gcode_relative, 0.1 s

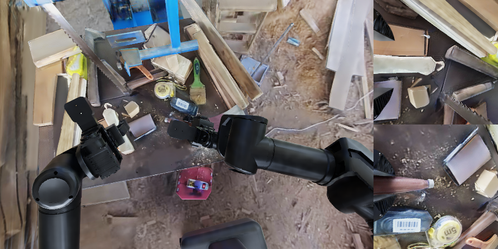R 583 81 24, 48 29 -82, 82 -48 31, 29. L 597 324 114, 48 14 -87, 29 -96 0, 69. Camera 391 121 755, 26 -6 -96, -22 -98 0

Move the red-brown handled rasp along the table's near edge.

T1 G91 G1 X-2.3 Y-0.1 Z8.2 A-0.1 B0.3 C0.0 S6.5
T2 G91 G1 X0.0 Y0.0 Z0.0 A0.0 B0.0 C0.0 S70.0
